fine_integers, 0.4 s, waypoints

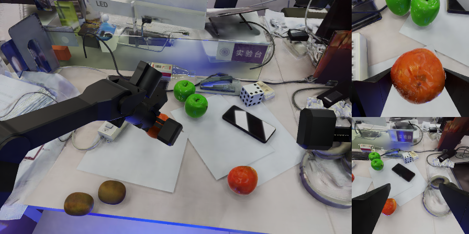R 356 -301 281, 77 2 -64, 4 -100 1, 85. L 468 56 91, 44 -24 -86, -49 -87 -1, 70. Camera 67 -37 600, 65 6 -75, 10 -100 0
35581,-30126,28133,-28310,-577,-13375,8523,46847,5587,9088,28190,-7444,7666,6981

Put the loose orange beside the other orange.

35567,-30126,28159,-28305,-576,-13386,8600,35914,-7068,9410,26116,-11376,7074,2944
